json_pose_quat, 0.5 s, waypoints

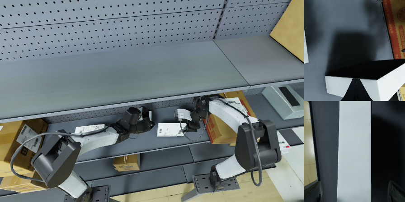R 270 -196 106, 5 50 -86, 100 -8 1, 68. L 299 -34 102, 38 -72 -59, -20 -68 70, 0. Camera -96 -7 807, 62 -4 -78, -10 -99 -2
{"right": {"position": [0.270, -0.196, 0.106], "rotation": [0.175, -0.708, -0.655, -0.196], "gripper": 0.068}, "left": {"position": [0.299, -0.034, 0.102], "rotation": [0.399, 0.890, -0.017, 0.219], "gripper": 0.000}}

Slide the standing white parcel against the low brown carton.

{"right": {"position": [0.276, -0.163, 0.098], "rotation": [0.171, -0.720, -0.646, -0.189], "gripper": 0.069}, "left": {"rotation": [0.398, 0.891, -0.016, 0.218]}}
